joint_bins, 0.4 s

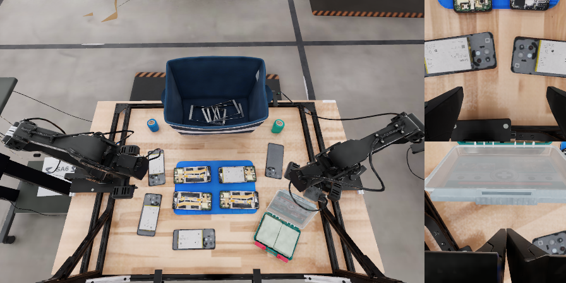R joints 24 60 51 -74 -6 -38, -83 -313 153, -16 7 -98, 48 88 -1, 0. L joints -15 61 56 -75 -2 -15, -41 285 172, 0 -16 -99, -100 0 0, 69. Camera -254 8 928, 42 1 -91, 0 -100 -1

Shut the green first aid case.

129 128 115 141 128 129 0 128 128 128 128 128 128 220
